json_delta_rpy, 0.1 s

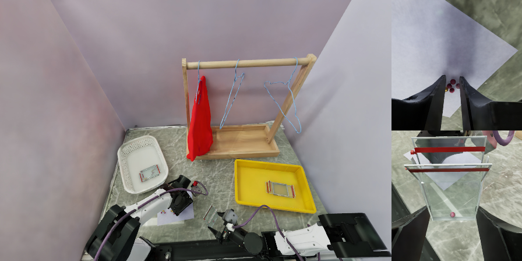R 107 10 108, 62 76 -19, 78 -63 2, 66. L 186 176 18, 12 -17 -98, -82 -58 0, 19. Camera -53 73 893, 66 -1 -75, -5 -100 -3

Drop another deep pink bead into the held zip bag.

{"right": {"grip": 0.62}, "left": {"position": {"x": 1.0, "y": 0.5, "z": -0.1}, "rotation": {"roll": -0.2, "pitch": 0.0, "yaw": 0.0}, "grip": 0.18}}
